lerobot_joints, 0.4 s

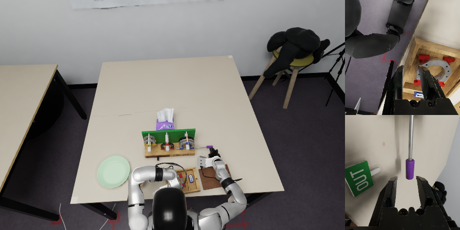R joints -38 -59 37 7 -19 19 26, 393 -248 56, 81 1 -58, 58 -1 81, 29. L joints -106 24 -91 -6 22 -64 -60, 167 -9 66, 0 0 -100, 93 36 0, 23. Camera -88 2 1150, 57 -3 -82, -7 -100 -1
{"right_j1.pos": -38.2, "right_j2.pos": -58.7, "right_j3.pos": 36.6, "right_j4.pos": 7.5, "right_j5.pos": -19.3, "right_j6.pos": 18.8, "right_j7.pos": 25.6, "right_grip.pos": 36, "left_j1.pos": -105.8, "left_j2.pos": 24.0, "left_j3.pos": -91.3, "left_j4.pos": -6.2, "left_j5.pos": 22.0, "left_j6.pos": -64.1, "left_j7.pos": -59.6, "left_grip.pos": 28}

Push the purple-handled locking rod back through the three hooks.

{"right_j1.pos": -38.8, "right_j2.pos": -58.4, "right_j3.pos": 36.3, "right_j4.pos": 8.9, "right_j5.pos": -19.8, "right_j6.pos": 18.4, "right_j7.pos": 25.6, "right_grip.pos": 36, "left_j1.pos": -105.8, "left_j2.pos": 24.0, "left_j3.pos": -91.3, "left_j4.pos": -6.2, "left_j5.pos": 22.0, "left_j6.pos": -64.1, "left_j7.pos": -59.6, "left_grip.pos": 28}
